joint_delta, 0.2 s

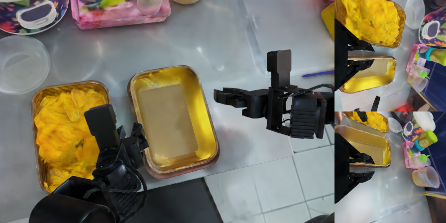R joints 26 -20 -11 -137 -75 65 -40, 317 -204 138, 52 19 -83, -9 -96 -28, 28. L joints 17 2 -2 -139 53 86 35, 313 69 138, 45 -32 -83, -14 -95 28, 29. Camera 206 141 861, 16 -24 -96, -38 -91 17

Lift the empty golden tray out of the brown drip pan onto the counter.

R495493514508493490488499 L495511496519549493542499
